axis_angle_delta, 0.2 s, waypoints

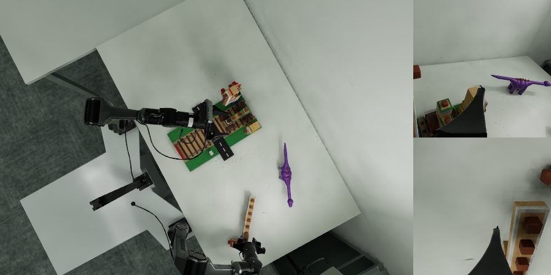R 262 -480 68, 13 13 -98, -78 63 -2, 54. L 406 42 318, 80 -52 -30, -46 -85 26, 79. Camera 294 -5 1331, 2 4 -100, 88 -47 0

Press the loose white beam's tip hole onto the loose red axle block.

right position: -0.4 0.1 0.3; rotation: 0.12 0.95 0.29 0.7; gripper: 5.4
left position: -0.4 2.0 0.7; rotation: 0.74 0.62 0.26 12.1; gripper: 8.0
